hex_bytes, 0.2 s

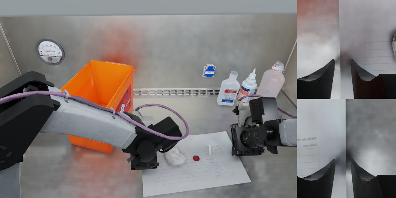R 306 574 422, -5 82 57, 100 1 7, 27. L -18 575 375, -6 82 57, 100 2 7, 27. Camera 593, 0 63 78, 100 0 0

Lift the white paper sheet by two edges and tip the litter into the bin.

8007F67FF800800800B39800800800800800800B45
